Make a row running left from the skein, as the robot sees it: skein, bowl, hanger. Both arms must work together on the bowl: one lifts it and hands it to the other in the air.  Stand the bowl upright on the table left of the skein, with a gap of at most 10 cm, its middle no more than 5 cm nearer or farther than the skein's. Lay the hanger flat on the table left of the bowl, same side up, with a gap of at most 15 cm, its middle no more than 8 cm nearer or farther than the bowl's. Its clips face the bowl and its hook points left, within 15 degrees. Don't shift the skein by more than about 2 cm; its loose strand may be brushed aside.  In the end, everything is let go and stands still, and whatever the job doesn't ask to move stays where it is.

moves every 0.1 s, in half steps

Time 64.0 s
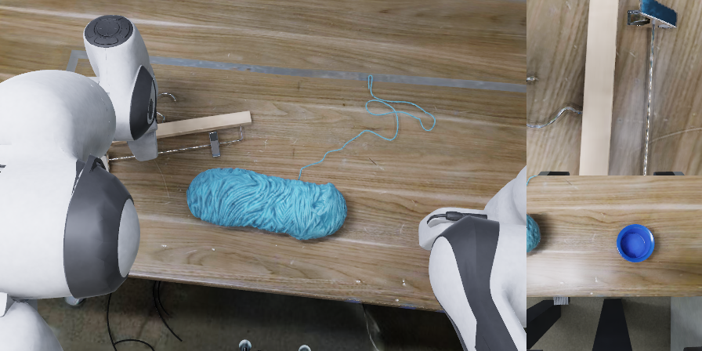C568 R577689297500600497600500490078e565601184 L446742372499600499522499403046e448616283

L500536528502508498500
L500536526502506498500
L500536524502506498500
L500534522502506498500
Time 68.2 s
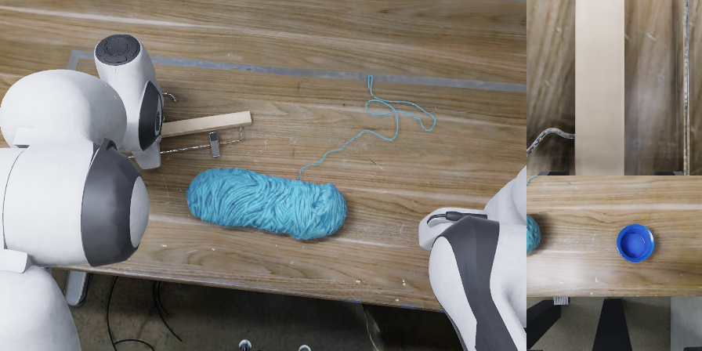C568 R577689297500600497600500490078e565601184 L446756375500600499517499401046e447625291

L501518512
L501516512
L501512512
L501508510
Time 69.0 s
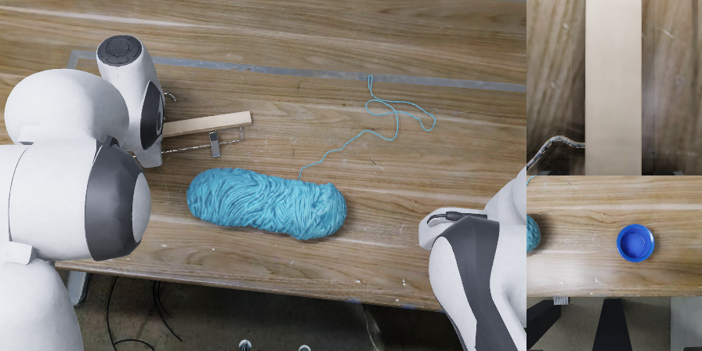C568 R577689297500600497600500490078e565601184 L446759377500600500517500401039e447627293

L500496496500500500460
L500498496500500500469
L500498496500500500474
L502498496500500500474
L502498496500500500474
L500498496
L500498496
R509516511504486506468 L496482494500496500490
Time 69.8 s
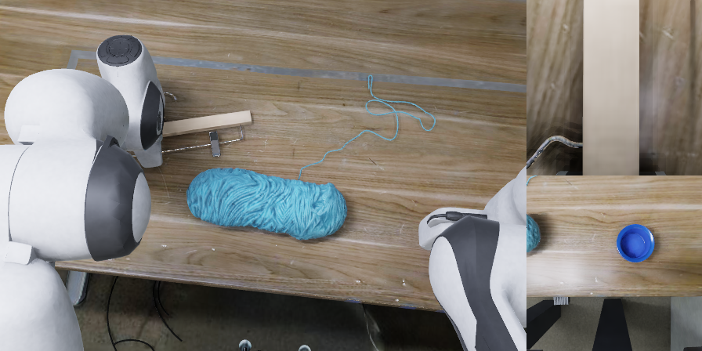C568 R577689297500600497600500491071e565601184 L446759377500600500517500401028e447627293

R517532521509472513468 L491464493500492500490
R526550530511462519481 L479448485500484500490
R526564534512456523500 L470434478498476500490
R525572536512454523507 L456428467498466500490
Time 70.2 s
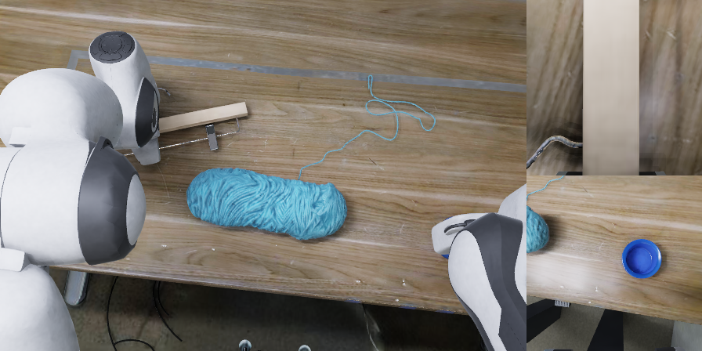C568 R582693300492600503599507508045e569600188 L443755376500600501524501403028e446624291

R521572539512454523500 L445428458496458500490
R521572541512452523500 L437434452496452500490
R521572541512452523500 L434440448496448500490
R525570542512452523500 L434450446496446500490
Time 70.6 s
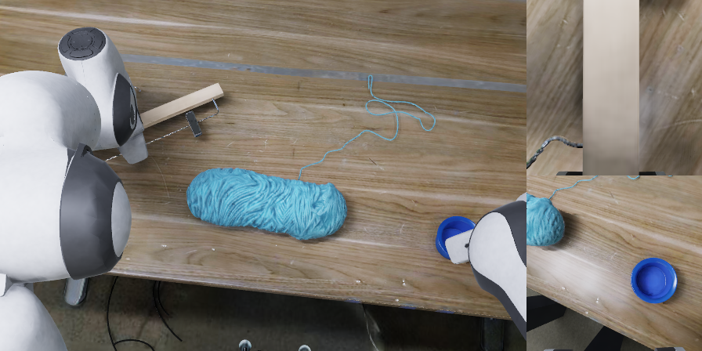C568 R585703305480598507593517532045e575597198 L434747372500600501546501411028e444618286

R527566546511452521500 L436458446496446500490
R530564550511452521500 L436468446496446498490
R532566552511452519500 L436476448496444498490
R534568554511452519500 L436482448498444498490
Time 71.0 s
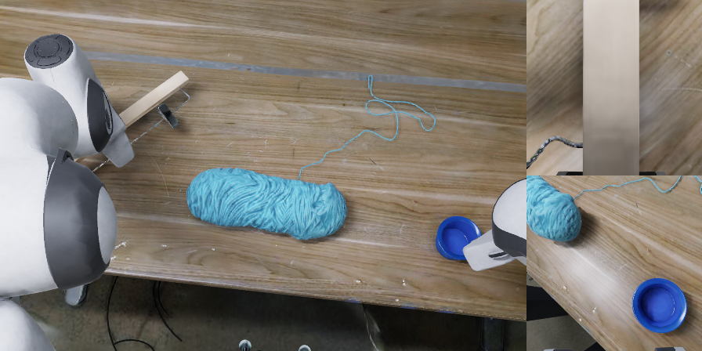C568 R589710309466594508580524554045e579596211 L424744366500600501569500427028e442615282

R536570554511452517500 L436486450498444500490
R536570552511452517500 L437490452498444500490
R535570550509452517500 L437496456500444500490
R535568550509450517500 L437504458500444500490
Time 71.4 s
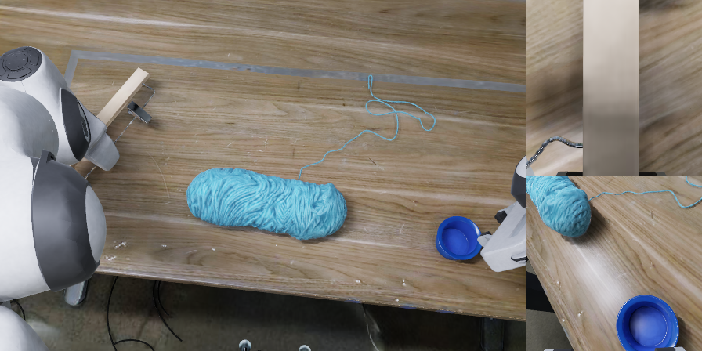C568 R593718315455589507563526573045e578596228 L414745360501600499586499449028e440613280

R535570550509450519500 L437512458502444500490
R535572550511450519500 L439522460502446502490
R537572548509452519500 L441530464502450502490
R531558536507464514500 L458526477500464502490
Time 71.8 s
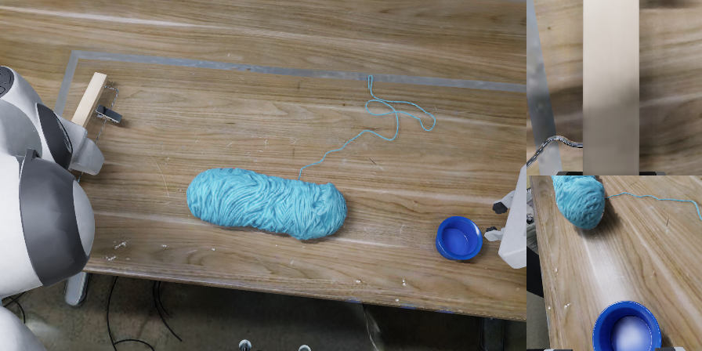C568 R597726320447585501542526587045e574601247 L405748353501600500596499473028e438614281

R528556534505466514500 L467532484500472502490
R520550533507468516500 L473534492500476502490
R518546533507470516500 L476534494500480502490
R514538527505478514500 L480526497500486502490
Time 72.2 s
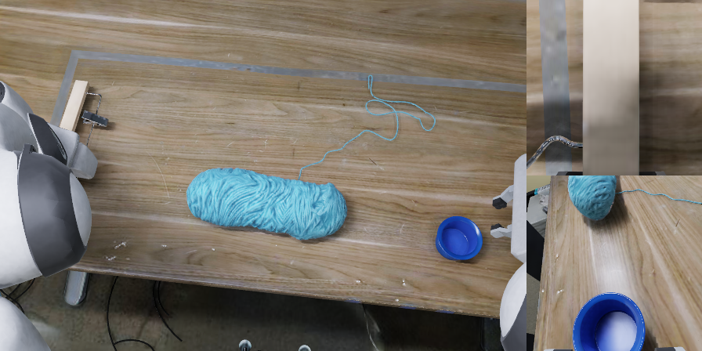C568 R600731323443582496527524593045e574606258 L401752351501600500599499484028e437616283

R514536523503480512500 L486524501500490502490
R509532521503482512500 L490520505500492502490
R509528521505484512500 L492520507500494502490
R509528519505486512500 L495522508500494502490
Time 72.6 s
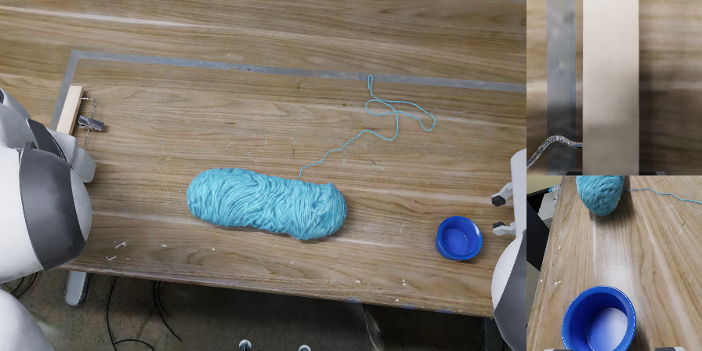C568 R602734325440580492518523596045e575610264 L399755349501600499599499488028e436617284

R509528519503486510500 L495522510
R509528517503486510500 L493522511
R507526518503488510500 L493520513502496502490
R505520514503490508500 L493514513
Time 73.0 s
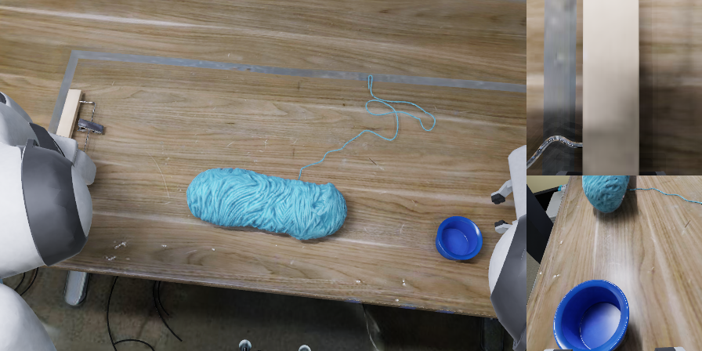C568 R603736327439579490512522597045e576613267 L399757349501600499599499489028e436618285

R503516510501494508500 L495510514
R501512508500498506500 L497506514
R498510506500498506500 L497504514
R498508506500498506500 L497504514
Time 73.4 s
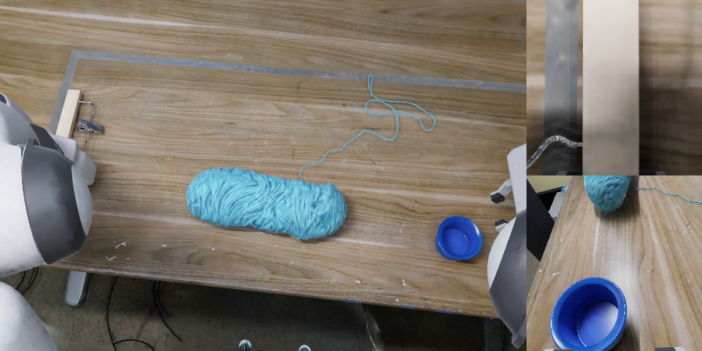C568 R603737327438578489510522597045e576614269 L399758349500600500599500490028e436619286

R498508506 L497504512
R500508504 L499504508
R500506502 L500504504
hold
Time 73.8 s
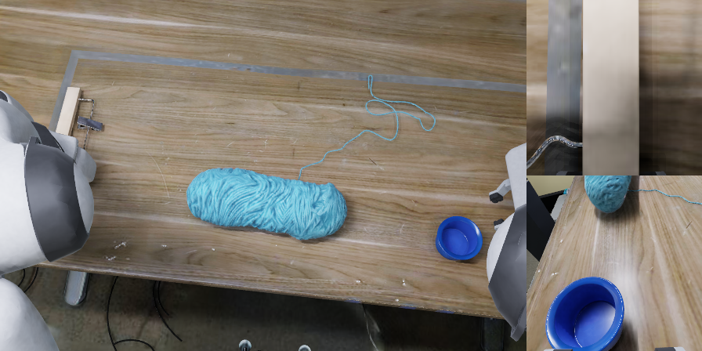C568 R603738328437577489509522597045e577616270 L398758350500600500600500490028e436620287

hold
R498496500
R500496500
R500496500
R498496498
R498496498
R498496498
R498496498
R498496498
hold
R498496498
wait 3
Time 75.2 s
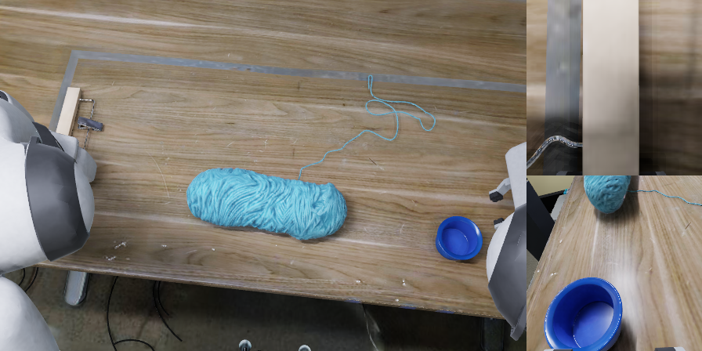C568 R603738328437577489509522597045e577616270 L398758351500600500600500490028e436620287

hold
R500500496
R500502496
R500502496
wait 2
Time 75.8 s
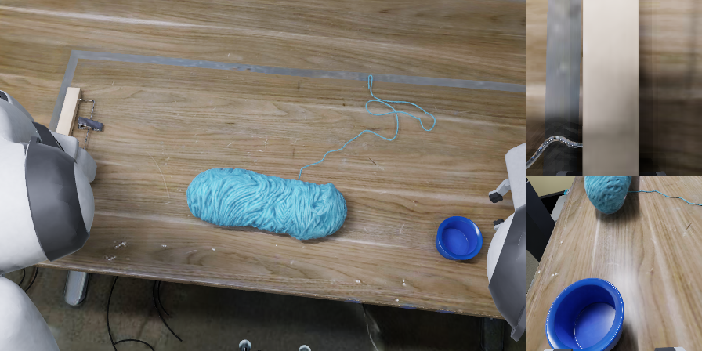C568 R603738328437576489509522597045e577615270 L398758351500600500600500490028e436620287

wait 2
R484518501 L500498500500500500520
R466536500 L500498498500500500520
R452554499 L500498498500500500520
R446566502 L500498498
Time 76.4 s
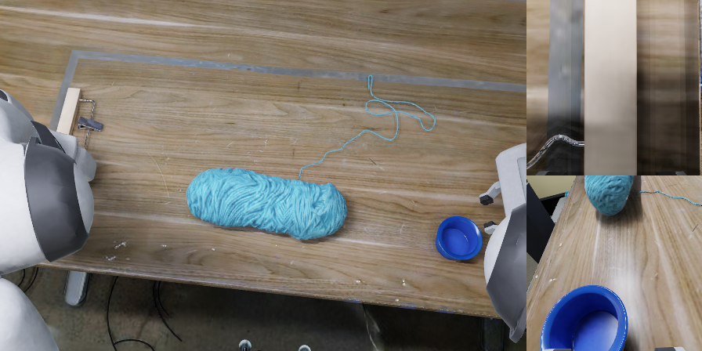C568 R599741327436576489509522597045e576616271 L398758351500600501600500490048e436619286

R452568501 L502486496
R460568501 L502474496498498498500
R472558502 L506456494
R482550501 L509442491496494496500
